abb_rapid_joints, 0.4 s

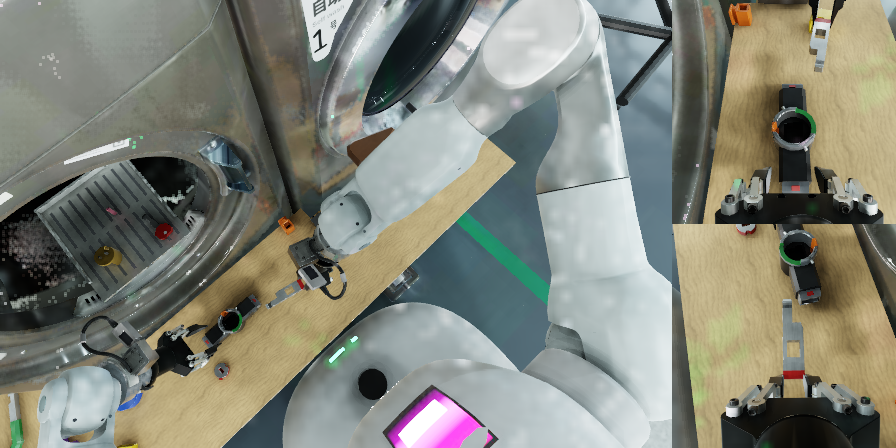R joints 46 60 -111 114 88 -24 -1, 364 -29 292, 7 33 -94, 98 -18 1, 24. L joints 27 -28 22 -97 -11 20 64, 408 201 278, 2 -50 -87, -100 -3 -1, 50. Camera 203 13 1180, 23 -20 -95, -66 -75 0
T_ROB_R: MoveAbsJ [46.4,60.3,-111.4,114.1,87.5,-24.4,-0.6], vmax, fine, tool0;
T_ROB_R: g_MoveTo 23.7;
T_ROB_L: MoveAbsJ [27.1,-28.1,22.2,-97.1,-11.3,20.1,63.6], vmax, fine, tool0;
T_ROB_L: g_MoveTo 49.6;

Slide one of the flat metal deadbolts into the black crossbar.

T_ROB_R: MoveAbsJ [47.7,61.8,-113.4,114.1,88.8,-22.4,-0.5], vmax, fine, tool0;
T_ROB_R: g_MoveTo 7.4;
T_ROB_L: MoveAbsJ [28.1,-29.8,23.0,-95.7,-10.4,19.6,62.3], vmax, fine, tool0;
T_ROB_L: g_MoveTo 20.4;
